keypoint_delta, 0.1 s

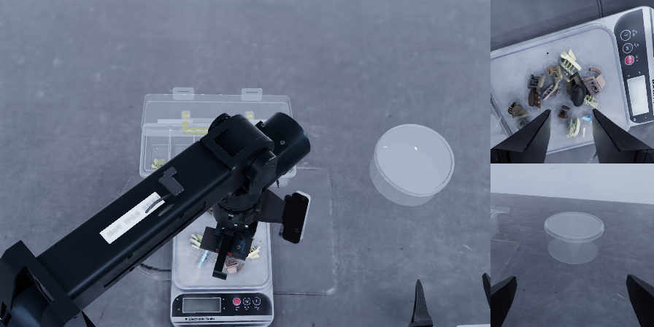R 308 781 225, -7 22 97, 100 -4 8, 88. L 12 791 300, -2 100 0, -25 -1 -97, 31. Camera 892, 4 89 46, 100 -4 0

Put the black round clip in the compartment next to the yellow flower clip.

L501499498501500502498501494
